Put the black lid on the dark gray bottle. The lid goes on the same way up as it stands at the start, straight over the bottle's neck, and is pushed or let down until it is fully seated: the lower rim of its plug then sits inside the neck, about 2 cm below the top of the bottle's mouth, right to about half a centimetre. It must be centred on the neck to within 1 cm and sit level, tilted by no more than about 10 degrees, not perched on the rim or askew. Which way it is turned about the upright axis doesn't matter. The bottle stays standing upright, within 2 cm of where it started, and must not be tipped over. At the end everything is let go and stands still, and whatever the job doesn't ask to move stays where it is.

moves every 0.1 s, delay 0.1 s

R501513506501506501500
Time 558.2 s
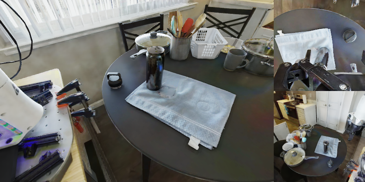C543 R460512357517598490436518575088e357440286

R502527512502512502500
R502539518503514502500
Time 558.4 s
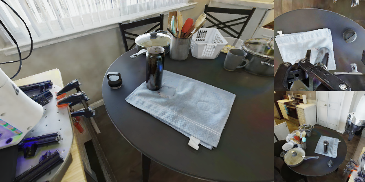C543 R461513357516598490438518576088e357439286

R502547522503514503500
R503549522503514503500
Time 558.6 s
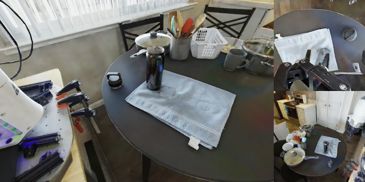C543 R461518360515598490443517580088e359437289

R503539518502511502500
R503538518502511502500
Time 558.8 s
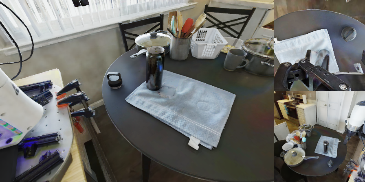C543 R461525362514599490448515584088e362434292

R503539519503512502500
R503543521504513502500
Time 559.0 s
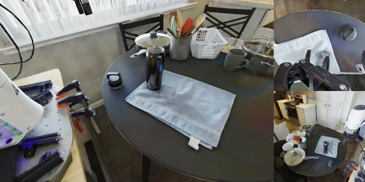C543 R462530365513599490452515586088e365432295

R502537517503511502500
R502538517503511503500
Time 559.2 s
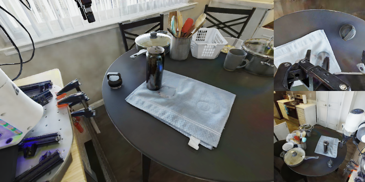C543 R462536367512599491457513589088e369429299

R502540518503512503500
R502544521503513503500
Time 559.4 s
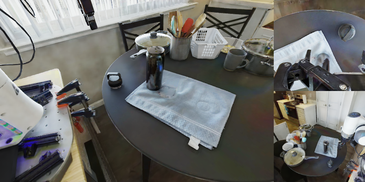C543 R462541370511599492461512591088e373427303

R502538517502510503500
R501540518502511503500
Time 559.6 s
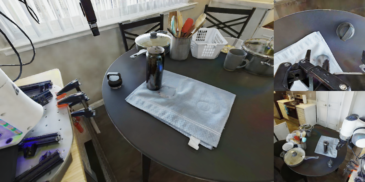C543 R463547372510599492466510593088e378425307

R502541519503512503500
R503544522503513503500
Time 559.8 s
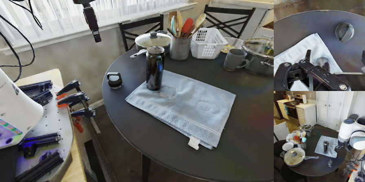C543 R463553374509599493470510595088e384423311

R502537519503510503500
R503538520502510503500
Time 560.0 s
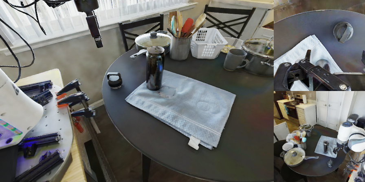C543 R463559376507600494476508597088e389422316

R505540521502511503500
R506544522502512502500
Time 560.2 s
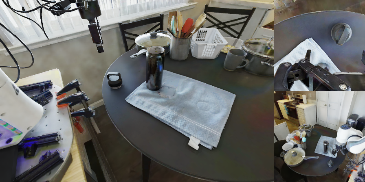C543 R463564378506600495480506598088e396421320

R505538519502510503500
R504540520502510503500
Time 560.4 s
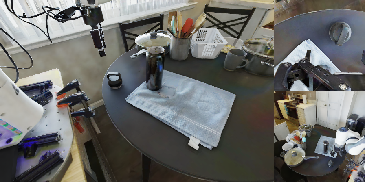C543 R463570380506600495486506599088e403422324

R505542521503511503500
R505544522503512503500
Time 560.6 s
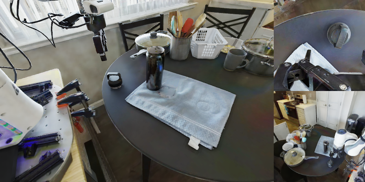C543 R464576383505600496491505600088e414423328

R503540519503510503500
R504538515502509503500
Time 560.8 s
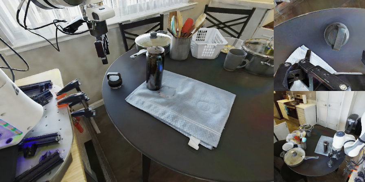C543 R464581385504600497495503600088e420425330

R504533513502508503500
R504529512501507502500
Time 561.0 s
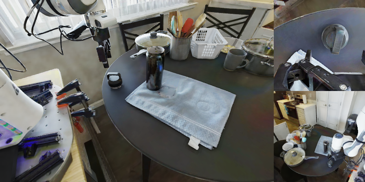C543 R464586386502600498500502600088e428428332

R503524511501506501500
R503520509501505500500
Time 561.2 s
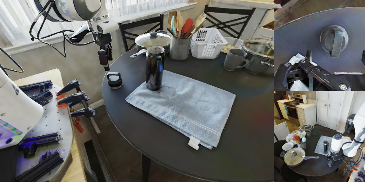C543 R464590387500600499503501600088e433430334

R503516507501504500500
R503514506501503500500
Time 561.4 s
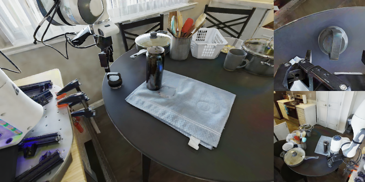C543 R464593388500600499506501600088e436432336

R504512505500503500500
R504511505
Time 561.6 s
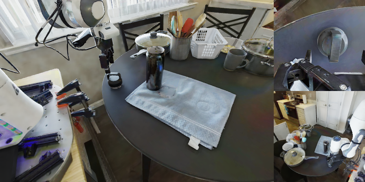C543 R464595389499600500508500600088e438434338

R504511505500503499500
R503509504
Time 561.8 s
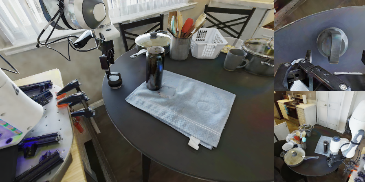C543 R464596389499600499509501600088e439435339

R503506503
R503503502
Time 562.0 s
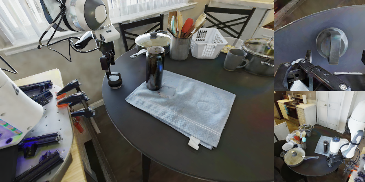C543 R464598390499600500510500599088e440436340

R503501502
R503500501
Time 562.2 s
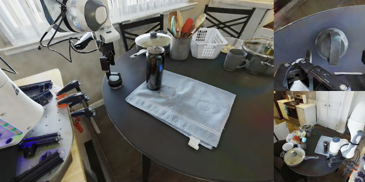C543 R464598390499600500510500599088e440436341

R503500501
R502501501
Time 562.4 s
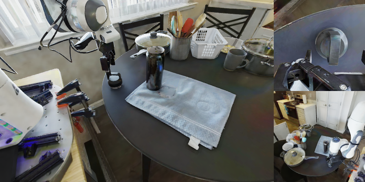C543 R465598390499600500510500599088e440436341

hold
hold
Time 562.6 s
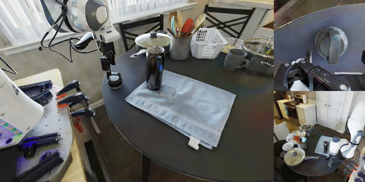C543 R465598390500600500510500599088e440436341

hold
hold
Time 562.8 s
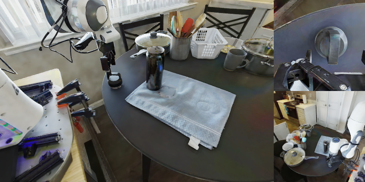C543 R465598390500600500510500599088e440436341

hold
R502505500500500500465
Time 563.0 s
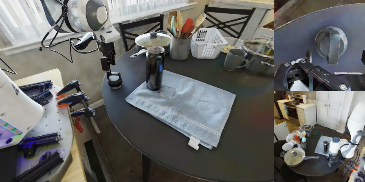C543 R465598390500600500510500599088e440436341

R503510499500501500465
R504513499500501500469
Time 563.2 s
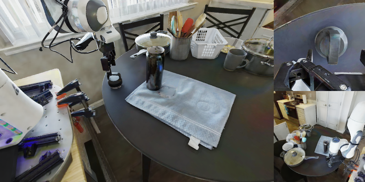C543 R465599390500600500510500599079e440436342

R503513500500502501479
R502512501500501501489
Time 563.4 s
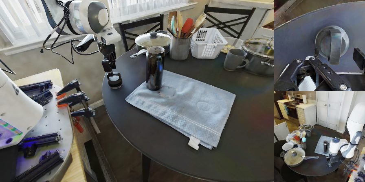C543 R466601390500600500511500599054e441438343

R501511502
R501511501
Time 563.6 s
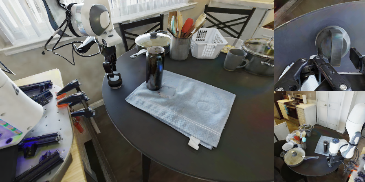C543 R466602390500600500512500599053e442439344

R500510501
R500509501
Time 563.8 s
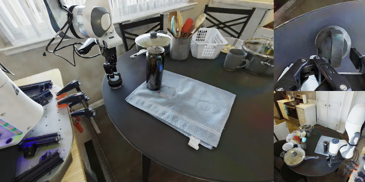C543 R466604390500600500512500599053e443440345

R500506501
R500503501
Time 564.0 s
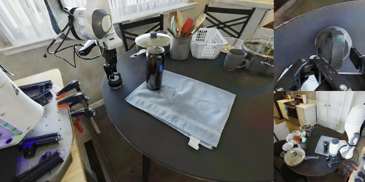C543 R466605390500600500512500599053e444441346

R500501501500500500460
R500500501500500499460
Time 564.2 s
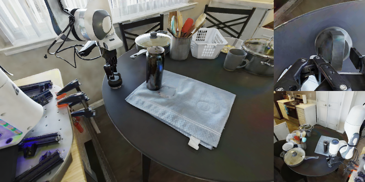C543 R466606390500600500512500599049e444441346

R500500500500500499460
R499500500500500500461
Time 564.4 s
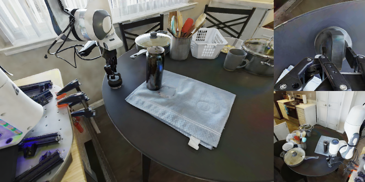C543 R466606390500600500512500599034e444441347

R499500500500500500472
R500500499500500500480
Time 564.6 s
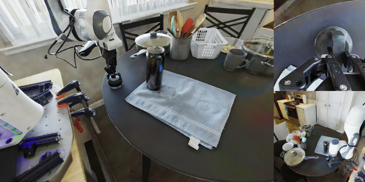C543 R466606390500600500512500599021e444441347

R500500499500500500480
R500500499500500500480
R500499499
R500500499
R500499499
R500500499
R500500499
R500500499
R499500500
R499500500
R499488500
R500477500
R502455499500500501490
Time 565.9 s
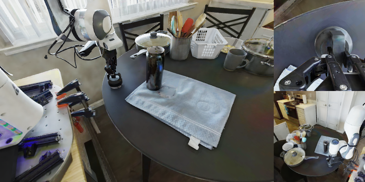C543 R466605390500600500512500599020e444441346

R505435496498500502490
R511421492497500502490
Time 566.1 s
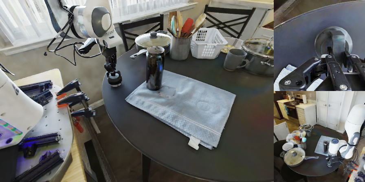C543 R466602392499600501512499599020e443439343

R515414487496499502490
R518415484495498502490
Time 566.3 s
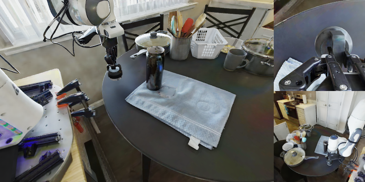C543 R470588393497600501514500599020e436432335

R520419484495498502490
R525423486496498502490
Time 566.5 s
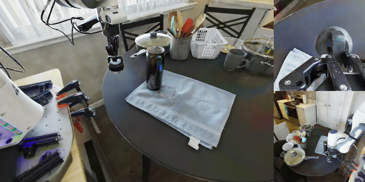C543 R472580392496600499514501599020e429428331

R530426490497498503490
R537431493498498504490
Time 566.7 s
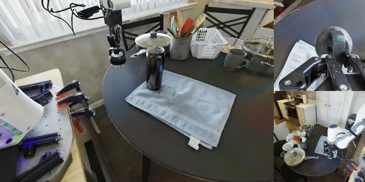C543 R477570389496600497513504599020e421425328

R542436495498498505490
R548444496499498506490
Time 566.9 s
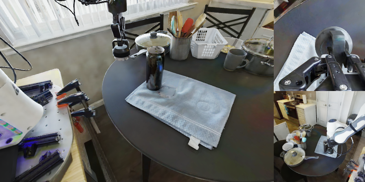C543 R483560388496600495513506599020e416423327

R553450497499499507490
R552462498499499507490
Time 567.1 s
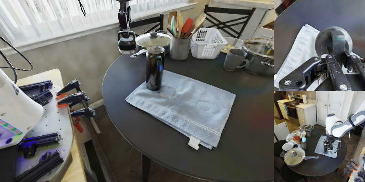C543 R492550386495600493513507599020e416423326

R550473500499498507490
R546483501499498506490
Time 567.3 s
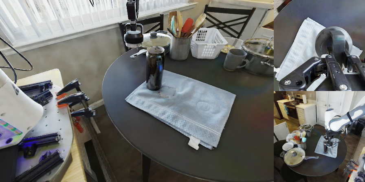C543 R498545385493600493514508599020e418423325

R533491503500497506490
R529496503500497506490
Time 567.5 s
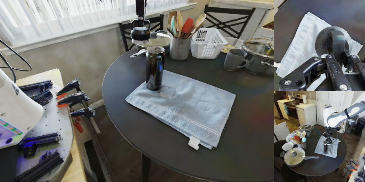C543 R506543385492599493514508599020e424425325

R525497503499497505490
R523497502499497504490
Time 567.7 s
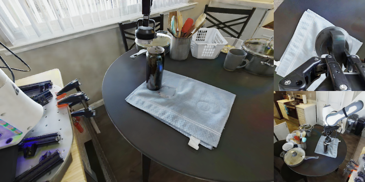C543 R509543385491599493514508599020e427426325

R520496502499498504490
R517496501500498504490
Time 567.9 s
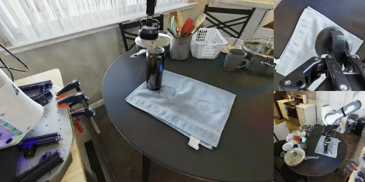C543 R513543385490599492513509599020e430427326

R514496501500498504490
R513496501500497503490
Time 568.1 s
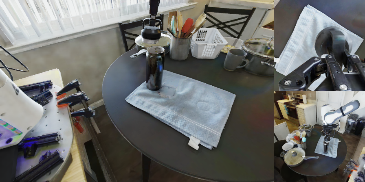C543 R515543384489599492514509599020e432428326

R511496501499497503490
R511496501499497503490
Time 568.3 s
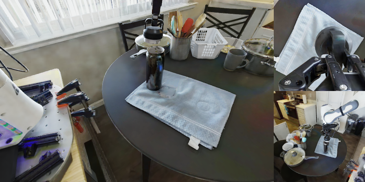C543 R517543384489599492514509599020e434428326

R510496501499498503490
R507496501500498503490
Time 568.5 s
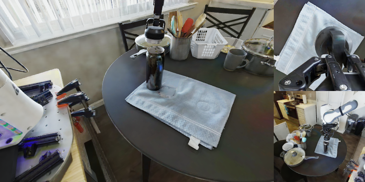C543 R518543384489599492513510599020e435429326

R504496501500498503490
R502496501500498503490
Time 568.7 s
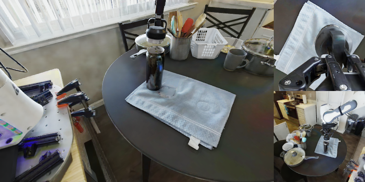C543 R519543384489599492514510599020e436429326

R501496501500497503490
R500496501500497503490
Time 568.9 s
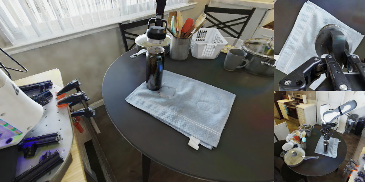C543 R519543384489599492514510599020e436430326

R500496501500497503490
R500496501
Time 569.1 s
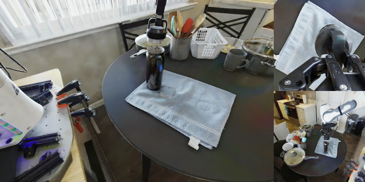C543 R519543384488599491513510599020e437430326

R500498502
R500499502
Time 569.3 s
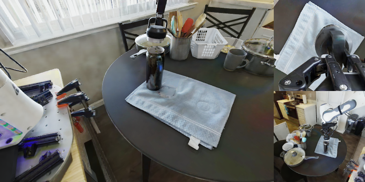C543 R520542384487599491511510599020e437430326

hold
R498500501
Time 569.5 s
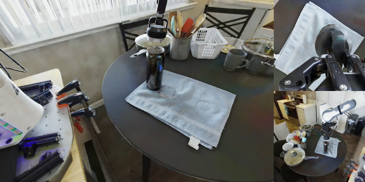C543 R520542384486599491511511599020e437430326

R498500501
R498500501
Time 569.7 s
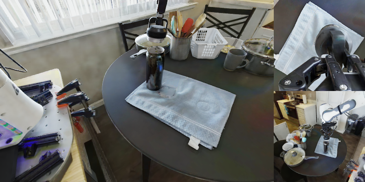C543 R520542384486599491510510599020e438430326

hold
hold
